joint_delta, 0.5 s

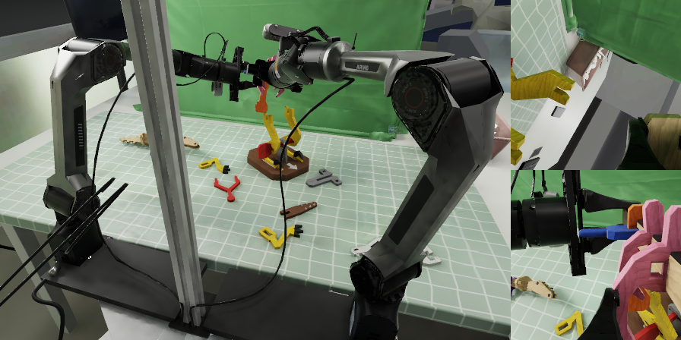R joints 45 82 -67 -45 21 62, 351 -22 299, 78 44 -44, 39 -90 -20, 65. L joints -11 107 -84 -88 40 -14, 490 51 252, 58 -76 -29, 47 2 88, 24. Camera -390 -207 531, 81 25 -54, 29 -96 0

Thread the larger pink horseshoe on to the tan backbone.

R489495504522484474458 L492496508489488506476
